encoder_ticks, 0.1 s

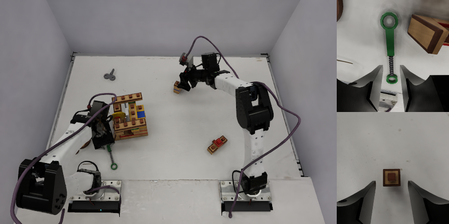R joints 16 126 88 -3 -38 -25, 500 -54 86, 37 78 -51, 90 -44 -1, 53. L joints -10 66 37 -47 -6 -27, 179 278 62, 23 8 -97, 35 -93 0, 30. Camera -167 21 965, 49 -1 -87, 0 -100 1
2229,3479,3053,2012,1611,1763,53,1933,2804,2468,1518,1974,1746,30

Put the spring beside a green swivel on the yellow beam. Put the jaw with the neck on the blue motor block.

2229,3479,3053,2012,1611,1763,54,1934,2812,2469,1534,1961,1745,29
